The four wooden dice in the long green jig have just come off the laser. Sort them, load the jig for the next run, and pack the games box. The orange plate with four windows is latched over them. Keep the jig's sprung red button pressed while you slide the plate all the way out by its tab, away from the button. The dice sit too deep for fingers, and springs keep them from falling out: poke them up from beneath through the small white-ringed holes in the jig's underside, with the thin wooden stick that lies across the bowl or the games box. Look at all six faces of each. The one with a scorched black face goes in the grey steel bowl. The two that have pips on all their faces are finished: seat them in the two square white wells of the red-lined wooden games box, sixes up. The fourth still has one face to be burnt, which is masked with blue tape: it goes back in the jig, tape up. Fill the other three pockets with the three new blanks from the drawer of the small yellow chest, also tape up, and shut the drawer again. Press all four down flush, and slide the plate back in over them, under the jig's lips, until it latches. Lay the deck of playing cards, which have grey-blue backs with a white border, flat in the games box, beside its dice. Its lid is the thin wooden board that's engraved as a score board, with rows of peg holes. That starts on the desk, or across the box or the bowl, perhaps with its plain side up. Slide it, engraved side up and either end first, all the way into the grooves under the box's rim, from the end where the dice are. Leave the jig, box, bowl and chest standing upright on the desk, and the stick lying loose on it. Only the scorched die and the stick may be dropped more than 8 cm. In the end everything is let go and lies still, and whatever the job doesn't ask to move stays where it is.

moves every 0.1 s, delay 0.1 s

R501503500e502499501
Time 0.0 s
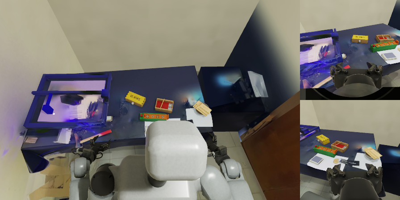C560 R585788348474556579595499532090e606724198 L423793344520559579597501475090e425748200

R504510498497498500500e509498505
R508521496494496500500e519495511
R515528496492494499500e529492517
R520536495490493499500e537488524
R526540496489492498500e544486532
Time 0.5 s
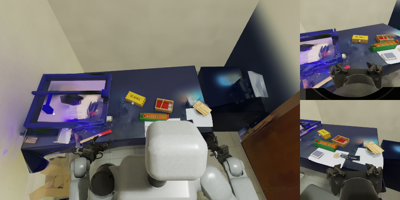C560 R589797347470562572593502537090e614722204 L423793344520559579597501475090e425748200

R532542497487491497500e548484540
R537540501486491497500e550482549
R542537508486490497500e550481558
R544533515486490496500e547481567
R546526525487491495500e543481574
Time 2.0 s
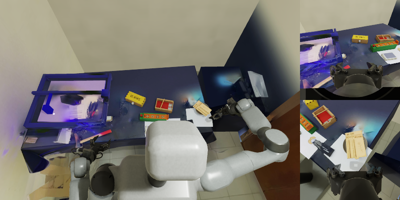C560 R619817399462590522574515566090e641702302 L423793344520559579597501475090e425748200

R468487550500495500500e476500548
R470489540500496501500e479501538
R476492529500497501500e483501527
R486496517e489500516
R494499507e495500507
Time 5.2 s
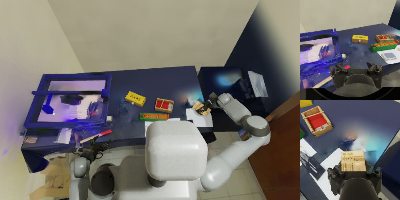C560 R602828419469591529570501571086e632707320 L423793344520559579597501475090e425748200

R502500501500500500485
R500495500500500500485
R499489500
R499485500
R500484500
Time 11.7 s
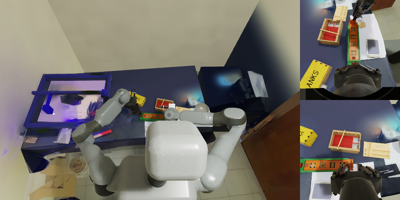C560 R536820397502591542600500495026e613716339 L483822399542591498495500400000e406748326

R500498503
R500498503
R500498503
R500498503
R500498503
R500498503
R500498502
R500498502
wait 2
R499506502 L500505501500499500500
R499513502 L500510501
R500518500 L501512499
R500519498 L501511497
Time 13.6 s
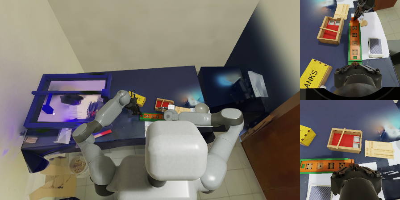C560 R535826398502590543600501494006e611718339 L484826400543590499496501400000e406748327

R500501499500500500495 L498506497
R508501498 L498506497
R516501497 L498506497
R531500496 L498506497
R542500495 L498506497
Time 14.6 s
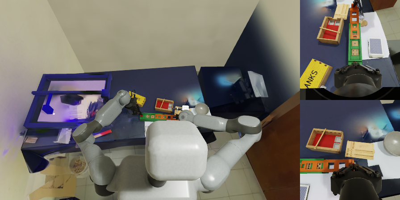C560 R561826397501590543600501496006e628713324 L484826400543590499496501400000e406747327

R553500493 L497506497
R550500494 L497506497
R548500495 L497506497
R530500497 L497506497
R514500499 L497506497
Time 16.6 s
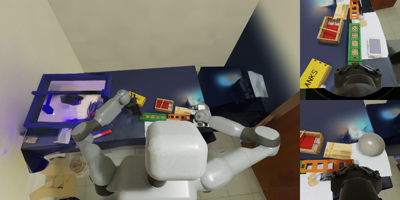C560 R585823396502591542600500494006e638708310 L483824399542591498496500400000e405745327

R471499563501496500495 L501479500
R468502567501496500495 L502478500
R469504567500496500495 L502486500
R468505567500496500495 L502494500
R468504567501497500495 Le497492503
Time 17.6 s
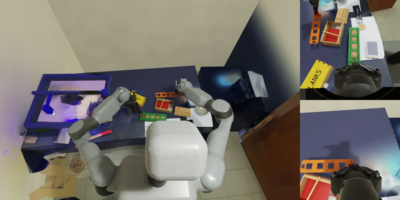C560 R559827454497591542600501504006e597714348 L483817399542591498496500400000e402740329

R497531497
R498522497e487505504 Le498493502
R497510500500500500521e491499504 Le498493502
R499503500500499499521
R499500500500499499517
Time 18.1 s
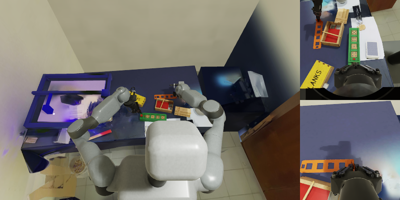C560 R558837454498591542600501504014e589719350 L483816399542591498496500400000e402738329

R499500500500500500505
hold
R498500500
hold
hold
R498500500
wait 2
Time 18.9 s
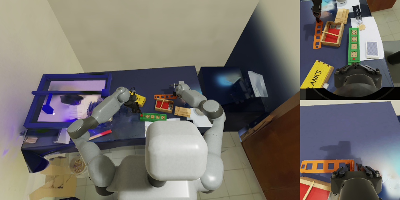C560 R558837455498591542600501504025e590719351 L483816399542591498496500400000e402738329

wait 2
R500490499 L508501499499500497540
R500480499 L516501497499500494540
R499466501 L519502495499501494540
R500460501 L519503495499501494540
R479467488503508499500 L512501498500501496537
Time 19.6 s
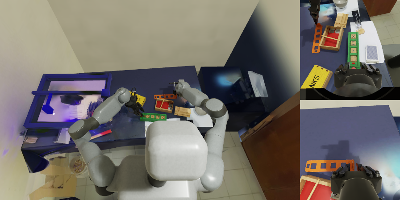C560 R557829454498591541600500504025e592715350 L489817398548588497495500400045e403740329

R460477475506515499500e501483501 L503501499500500499525
R436490460505516501500e489493506 L500500500500500500511
R438493459504517499500
R439497462504515500500
R441500465504513500500
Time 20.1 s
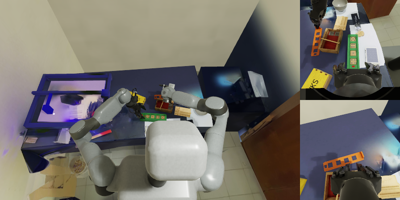C560 R539819440514586549596499474025e590710352 L491817398550586497494500400076e403741329

R462511477502508500500
R476520488e486526501
R495515496e497521498
R499509496
hold
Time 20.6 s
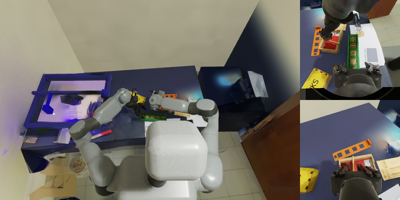C560 R526824432518585550594500465025e581718353 L491817398550587497494500400076e403741329

R502500500
hold
hold
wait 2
R501507501500501500500
R501514501
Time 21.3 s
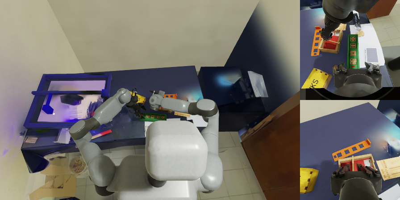C560 R527824432519585549593500464025e581718353 L491817398550586497494500400076e403741329

R500518500
R499518499
R499511499500500499474
R499504499500500499474
R499501500500500500483e500505499
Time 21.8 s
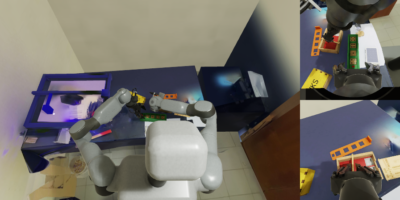C560 R527831432519585549593500463010e579722353 L491817398550586497494500400076e403741329

Re501505499
hold
hold
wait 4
R500489500
R500478500
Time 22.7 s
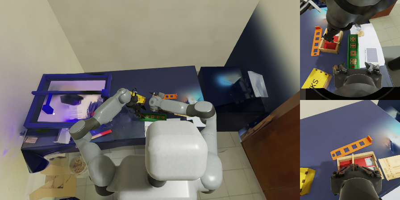C560 R527830432519585549593500463004e581722352 L491817398550586497494500400076e403741329

R506466492505495498496
R514462483510490496496
R528469465515483494496 L511500500
R537474456518479492496 L522500499
R542481446518478491496 L536500498
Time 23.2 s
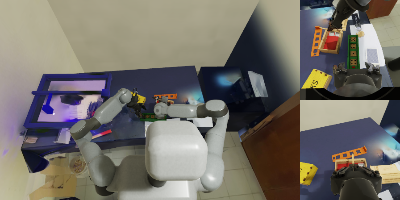C560 R533815425514573567598499480004e595713349 L493817398550586497494500400076e405742330

R541480446518479491496 L541501499
R540482447517480491496 L542503498
R540483450516481491496e550494455 L537505499
R535488458513485493496e546500454 L520512501
R534493464510489495496 L507517501
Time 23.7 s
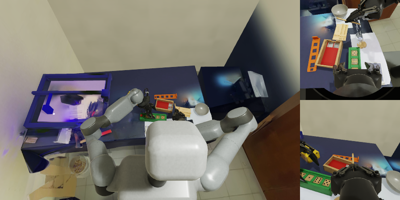C560 R550803403491544589598486516004e619706334 L513818398551586497494500400076e416745335

R520498480505495497496 L498514500
R512502492 L499506499
Re503501496
R498498500
hold
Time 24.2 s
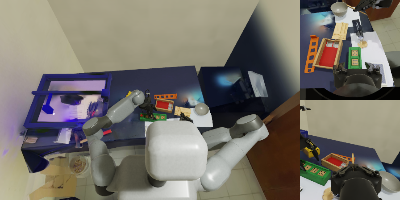C560 R558802396487538592596481522004e628706325 L513822398550586497494500400076e418746335

R498499499
R498499500
R498499500
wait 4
L501508499
L501516498500499500500
L500526497
L499529498
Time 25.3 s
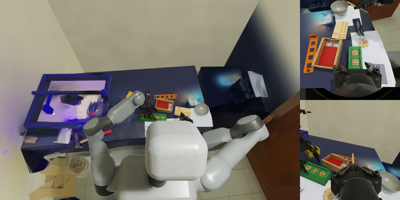C560 R558802396487538591596481522004e629707324 L514826398550586498494501400076e419748335

L499527499
L498524499
L499514499499499500460
L499506499499499500460
L500501500500500500460
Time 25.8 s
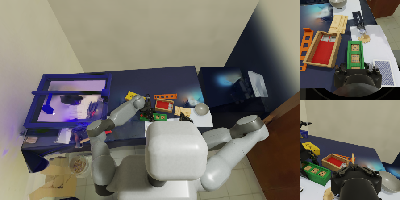C560 R558801396487538591596481522004e629707324 L513836398550586497495500400060e422751334

L500500499500500500460
L500500500500500500460
L500500500500500500460
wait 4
L500488500
L500476500
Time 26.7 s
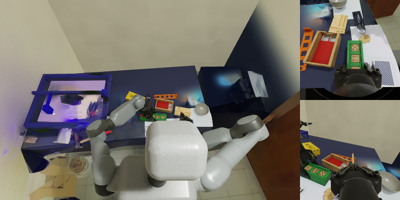C560 R557801396487538591596481522004e629707324 L513836397550587497495500400054e421751334

L501456502498499498490
Re506505492 L503444503497498496490
Re507506490 L503440506489494490490
R503501499 L502442505480490485490
R490503498504496498496 L497450510476487483490
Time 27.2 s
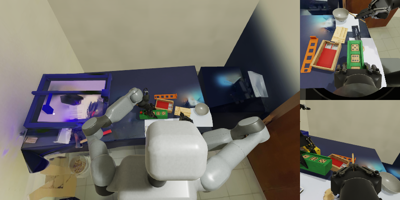C560 R557801397486538592596481522004e629709323 L514814396558580489500486401054e418746336

R477504497508491496496 L497455511476486483490
R461509494512485494496e486529514 L498459510476486483490
R451510494515482492496e483536513 L500459508476488483490
R456503500512486494496 L499466506480490486490e497494502
R462492508507491496496 L499472506484491489490e493492502
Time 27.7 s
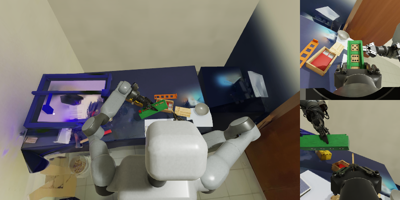C560 R541801395469521593587468536004e625717327 L514793399583550476509446417054e418746336

R474483513504496498496 L497486504492496495490
R482482514e500499501 L498495502
R492490508e504500496 L500496500
R500496502 L501495500e496493502
R503502499 L501495500e496493502
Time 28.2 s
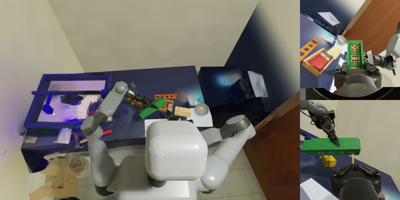C560 R530795399464516592584464540004e621719330 L513789400588542477510437423054e417744337

R502502499 L500496501
R502502499 L500496501
R502502499 L500495501
R502502500 L500496501
R501501500 L500498500
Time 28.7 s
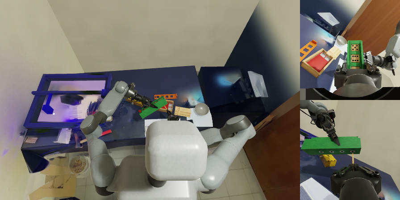C560 R530795399464517592584464540004e622719330 L513788400588542476509437423054e417742337

hold
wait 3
R501497502
R501494505
R499492506
R497492505
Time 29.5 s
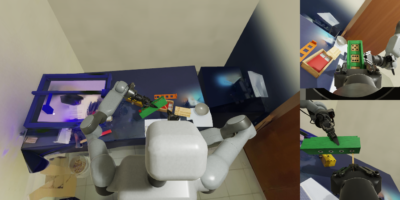C560 R531795400464517592585464539004e622719330 L513788400588541476509437423054e416742337

R496493504
R496494503e502502497
R494496501e501505498
R493499499
R492500499
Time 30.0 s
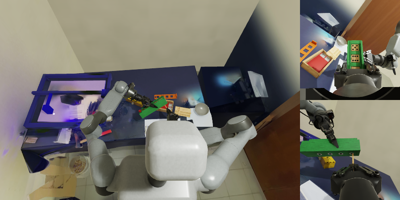C560 R530793401465517592585464539004e622719329 L513788400588541477509437423054e416742337

R490500498
R494497501
R496494504
R493489507e502499498
R492486510e502499499
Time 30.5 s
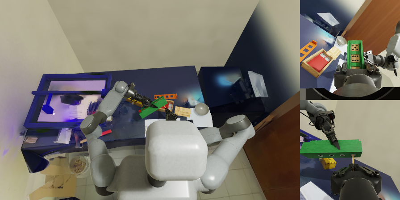C560 R527792402465517592585464539004e621719330 L513788400588541477509437423054e416742337

R492486510
R491485511
R492487508
R495491504
R502501497
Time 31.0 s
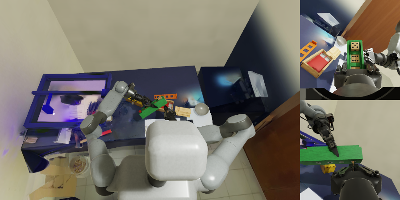C560 R524788405465518592585464539004e621718330 L513788400588541477509437423054e416742337

R506507493
R511515488
R515520486
R514520487
R512517489
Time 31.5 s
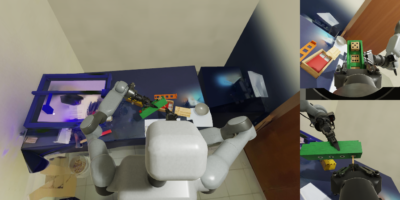C560 R528792401464516592585464539004e622720329 L513788400588541476509437423054e417742337

R499513490
R487511491e492518502
R476509491e489521504
R477508492
R486505495
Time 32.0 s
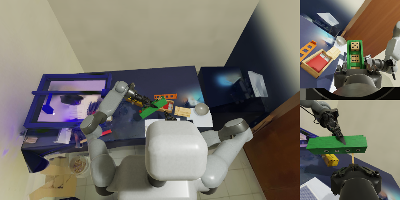C560 R525798397465517592585464539004e621726328 L513788400588541476509437423054e417742337

R493501498
hold
hold
R499497502501499499496
R498495503501498498496
R497494504
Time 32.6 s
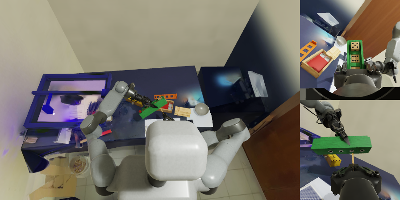C560 R522798396464517592584463540004e619728329 L513788400588541476509437423054e416742337

R498494504
R497495503e504501496
R496494504e504502495
R496498501
R494499500
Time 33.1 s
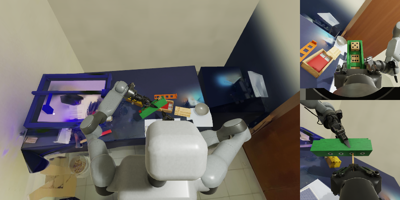C560 R521796397463517591583462541004e620728329 L513788400588541477509437423054e416742337

R492499499
R491499498
R494497501
R496495503
R494491506e504499496
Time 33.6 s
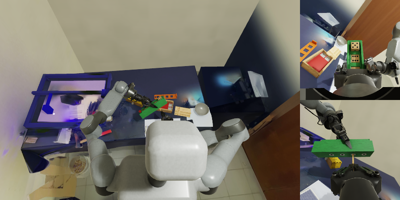C560 R519796397464517592583462540004e618729330 L513788400588541477509437423054e416742337

R493488508e503499497
R493489507
R493488508
R491486509
R491485509
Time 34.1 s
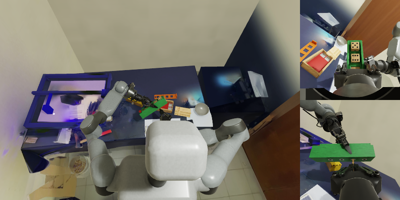C560 R517792401464518591583462540004e619728330 L513788400588541476509437423054e416742337

R493489506
R496493503
R501500497
R506507493
R512514488
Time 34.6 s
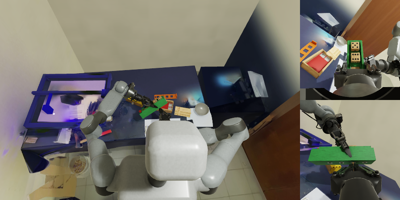C560 R516791401463517591583462540004e619728330 L513788400588541476509437423054e416742337

R516521485
R516521485
R514520487e508508486
R500516489e501513493
R488512491
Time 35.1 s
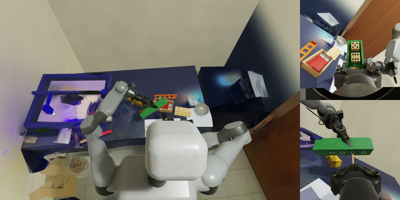C560 R521798395463516591583462540004e621732326 L513788400588541476509437423054e416742337

R478508491
R477507491
R485505494
R493502498e499506497
Re503503495
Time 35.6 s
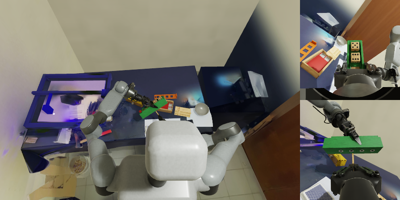C560 R514802392463517591583462541004e616738328 L513788400588541476509437423054e416742337

hold
hold
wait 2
R499498501
R497496502
R496495503
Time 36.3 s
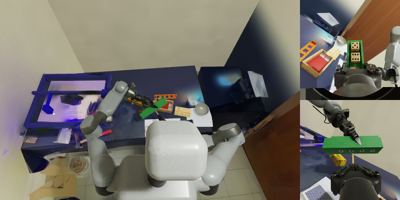C560 R514802392463517591583462540004e616739327 L513788400588541476509437423054e416742337

R495494504
R494494504e502503496
R494494503e503504495
R496498500
R494498499
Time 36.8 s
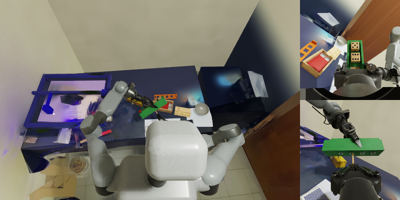C560 R513800393463517591583462541004e616739326 L513788400588541477509437423054e416742337

R491499498
R490499498
R493496501e500505497
R495494503e503503495
R495491505
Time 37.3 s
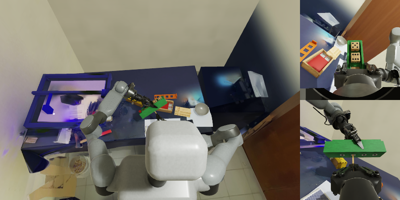C560 R510799394464517592583462540004e615741326 L513788400588542477509437423054e416742337

R494490506
R492488508
R491488508
R490486508
R490486508
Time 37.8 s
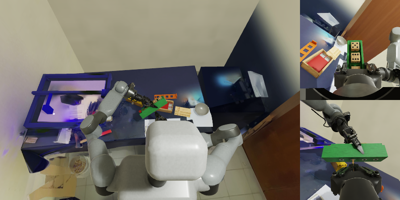C560 R508796397464518591583462540004e615741327 L513788400588541476509437423054e416742337

R493489506
R496493503e501501498
R501500497e504504494
R507506492
R512514488
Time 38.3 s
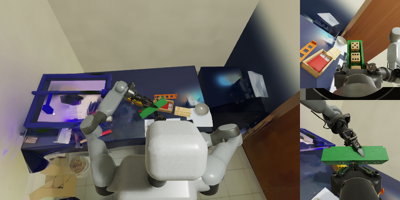C560 R507794397463517591583462541004e615741326 L513788400588541476509437423054e416742337

R516521485
R515521485
R513519487
R499515489
R487512490
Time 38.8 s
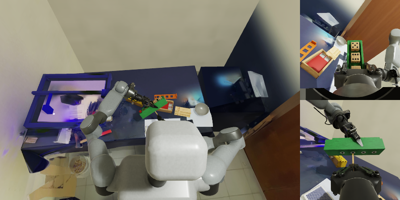C560 R513802392463516592583462540004e617743322 L513788400588541476509437423054e417742337

R477509490e486520499
R476508491e487521497
R486506494
R494502497
hold
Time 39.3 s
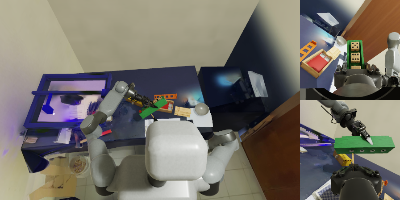C560 R506806388463517591583462541004e613750322 L513788400588541476509437423054e416742337

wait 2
R498498502
R497496503
R496495504
R496494504
R495494503e501504496
R495495503e501505495
